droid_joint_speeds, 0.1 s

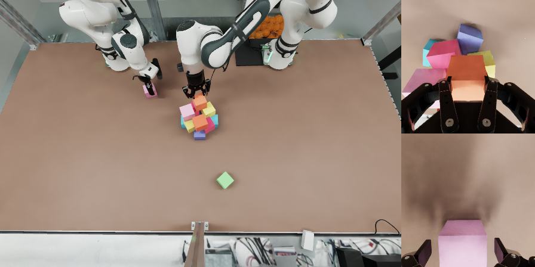R joints 7 -4 42 -169 8 165 -69, 226 -292 42, 1 -2 -100, 94 34 0, 88. L joints -36 24 -28 -108 36 126 76, 367 6 160, 27 11 -96, -34 94 1, 49. Camera 830 28 935, -33 -2 -94, 0 100 -2

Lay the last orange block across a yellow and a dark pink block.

[0.01, -0.01, 0.00, -0.01, 0.01, 0.00, -0.01, 0.00, 0.01, 0.00, -0.01, 0.00, 0.01, 0.00, -0.01, 0.90]
